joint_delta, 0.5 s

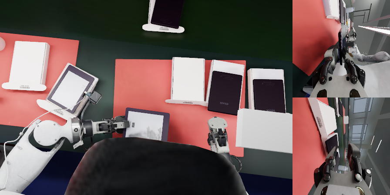R joints -135 -52 79 -123 -159 19 16, 292 -217 125, 96 23 -17, 19 -5 98, 34. L joints 108 -54 -77 -111 -11 -12 -50, 246 77 125, 25 -94 -25, -3 -26 96, 9. Camera 184 0 1004, 18 2 -98, 12 -99 0

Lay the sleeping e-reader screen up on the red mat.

R461530560471571413524501 L500488518520526495512491
